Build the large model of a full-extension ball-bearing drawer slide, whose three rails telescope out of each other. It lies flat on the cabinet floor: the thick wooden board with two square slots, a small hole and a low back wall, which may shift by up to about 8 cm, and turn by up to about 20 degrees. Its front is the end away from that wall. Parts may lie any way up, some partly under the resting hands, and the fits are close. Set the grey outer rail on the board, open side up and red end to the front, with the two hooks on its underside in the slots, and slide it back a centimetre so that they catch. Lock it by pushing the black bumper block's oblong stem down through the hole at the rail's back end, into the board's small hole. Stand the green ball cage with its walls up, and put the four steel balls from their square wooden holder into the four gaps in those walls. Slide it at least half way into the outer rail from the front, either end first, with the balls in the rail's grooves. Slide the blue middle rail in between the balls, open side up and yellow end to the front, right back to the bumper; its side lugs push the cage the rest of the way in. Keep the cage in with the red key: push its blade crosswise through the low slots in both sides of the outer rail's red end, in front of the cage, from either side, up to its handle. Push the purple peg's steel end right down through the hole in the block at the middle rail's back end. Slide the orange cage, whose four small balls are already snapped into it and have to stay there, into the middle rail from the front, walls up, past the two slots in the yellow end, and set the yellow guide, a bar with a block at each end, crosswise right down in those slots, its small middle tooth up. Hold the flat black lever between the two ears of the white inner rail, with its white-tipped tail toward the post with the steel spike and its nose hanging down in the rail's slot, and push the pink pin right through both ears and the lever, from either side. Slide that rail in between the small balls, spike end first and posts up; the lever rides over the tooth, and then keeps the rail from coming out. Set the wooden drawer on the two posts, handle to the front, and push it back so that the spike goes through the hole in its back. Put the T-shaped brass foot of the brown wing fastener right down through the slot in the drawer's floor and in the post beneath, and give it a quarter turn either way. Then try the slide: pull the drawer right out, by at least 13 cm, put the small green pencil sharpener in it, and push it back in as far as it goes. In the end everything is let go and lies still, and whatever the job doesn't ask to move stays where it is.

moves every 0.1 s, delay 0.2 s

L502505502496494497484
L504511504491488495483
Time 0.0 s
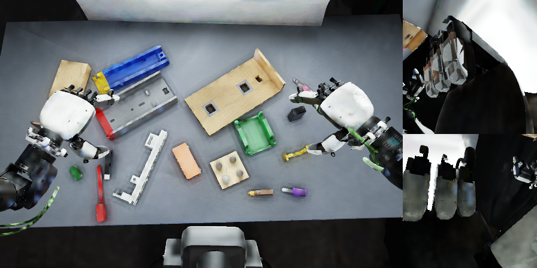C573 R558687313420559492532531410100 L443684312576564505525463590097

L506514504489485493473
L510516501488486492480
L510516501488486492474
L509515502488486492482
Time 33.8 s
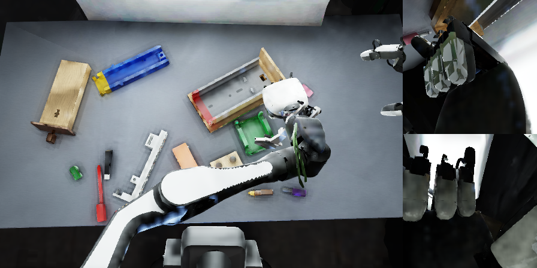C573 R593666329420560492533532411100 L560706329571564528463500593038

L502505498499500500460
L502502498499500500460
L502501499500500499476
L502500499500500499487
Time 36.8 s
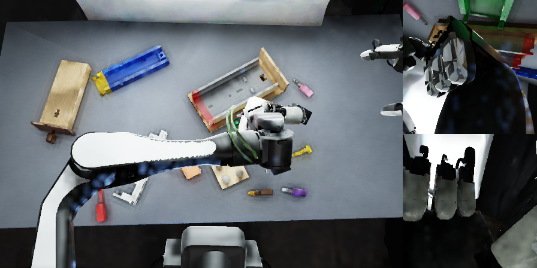C573 R593666329420560492533532411100 L553684318578516560449571548018

L491488496493490485490
L492488495494490485490
L491488495493490486490
L492488494493491486490
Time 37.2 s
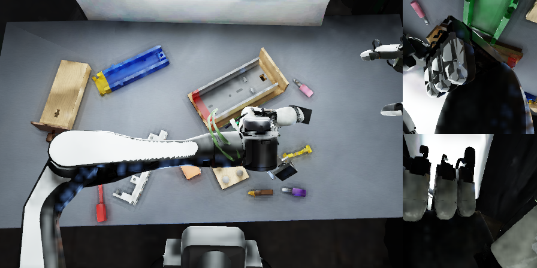C573 R593666329420560492533532411100 L550679316571506571459585533018

L492487495493490485490
L492487494493490485490
R491497496493500503490 L492488494493490486490
R482494492486499506490 L492488494494490486490
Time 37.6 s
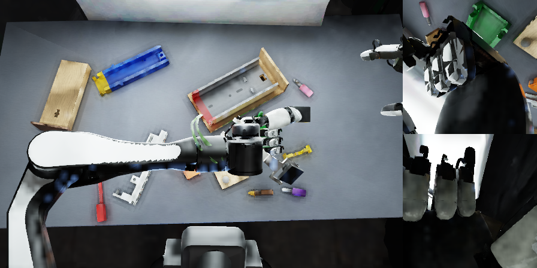C573 R593666329420560492533532411100 L548675313560500580475595519018

R478492491483497506487 L493488493494490486490
R480488494484498505491 L493489493493491485490
R481488495485498505489 L493489493493491485490
R481489494485498505492 L492488493493490486490
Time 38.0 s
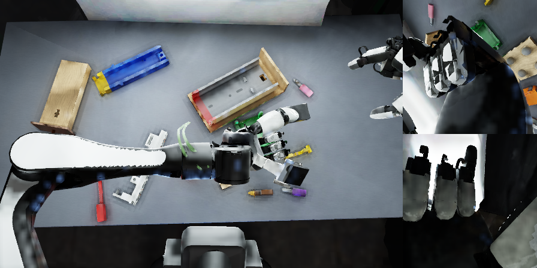C573 R585665325415548478533515407089 L546670311546497589493600507018

R480491494485498505489 L493488492494491486490
R480491495485498505492 L494488492494491485490
R480492494485498505489 L494488493494491485490
R479493494485498505492 L494488493494491486490
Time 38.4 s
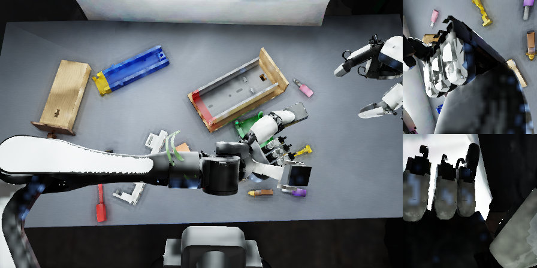C573 R576661321412532465535494406077 L544666308532499595514599496018

R478494494485497505490 L494487493494491486490
R477495493485497506493 L495487492494491486490
R477495493485497506491 L495487492495491485490
R477495492484496506493 L495487492495491486490
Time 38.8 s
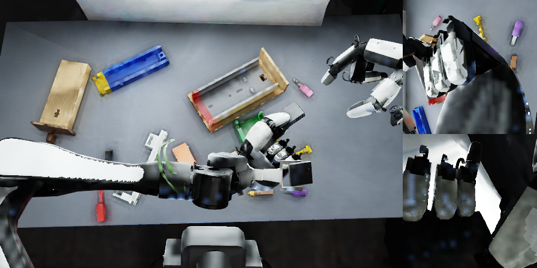C573 R568658318411514457538475411065 L541662306517505598535593489018

R477495492484496506492 L496487492495492486490
R478496492486497505495 L496488492495493487490
R485498494491497503500 L498491494498496492490
R488499495495498502500 L499495497500499497490
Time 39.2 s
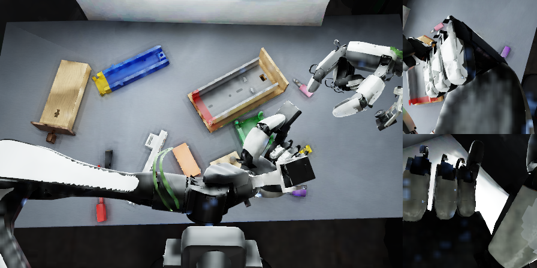C573 R559655315411495454544458420056 L539657303503512599555583488018

R488499494497499502500 L500498499
R489498494497499501500
R492498495
R494499497499500500500
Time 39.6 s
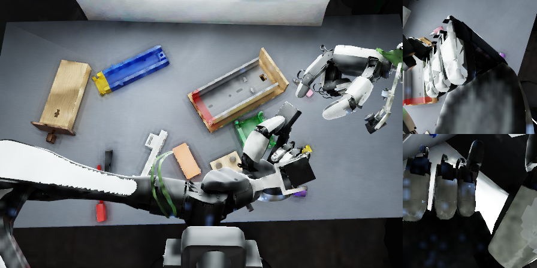C573 R554654312413488453547454425055 L539656302502514599559580488018

R495499497498500500500
R495498497
R495498497499500501500
R497499498
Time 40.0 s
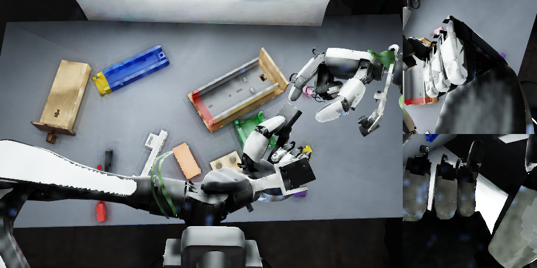C573 R550654311413486452548452427055 L539656302502513599559579488018

hold
hold
hold
hold
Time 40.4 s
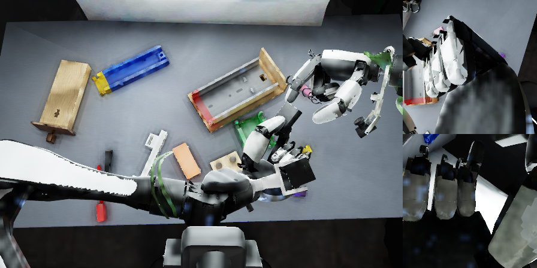C573 R549653310414485452549452428055 L539656302502513599560579488018

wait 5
R494500499501499501500
R489500498502498502500
R487500497502498502500
R489500496
